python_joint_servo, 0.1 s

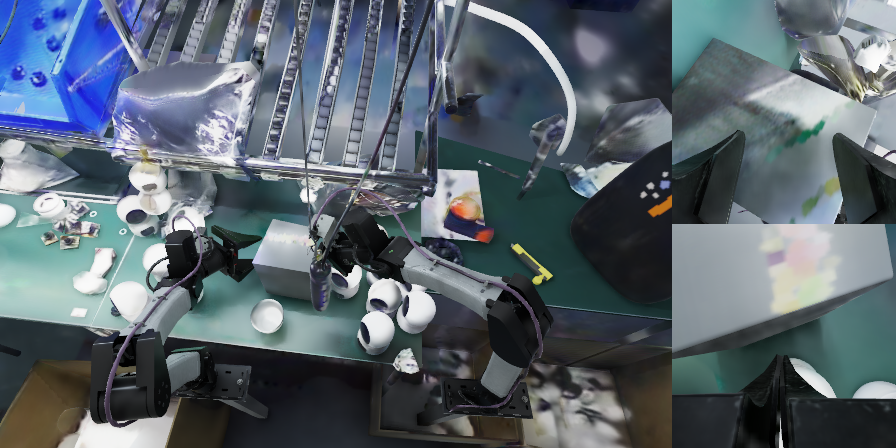R joints 52 104 78 -15 -14 -12, 275 62 139, 26 73 -63, 94 -34 0, 0. L joints 9 68 24 10 42 -76, 300 249 131, 71 -57 -41, 43 -11 90, 72. Camera -134 26 983, 53 2 -85, 5 -100 1
right.servo_j([0.902, 1.811, 1.366, -0.264, -0.251, -0.204])
right.gripper.move(0.000)
left.servo_j([0.156, 1.184, 0.428, 0.166, 0.735, -1.332])
left.gripper.move(0.072)

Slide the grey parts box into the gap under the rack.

right.servo_j([0.902, 1.805, 1.365, -0.266, -0.254, -0.209])
left.servo_j([0.155, 1.185, 0.420, 0.172, 0.735, -1.335])
left.gripper.move(0.071)
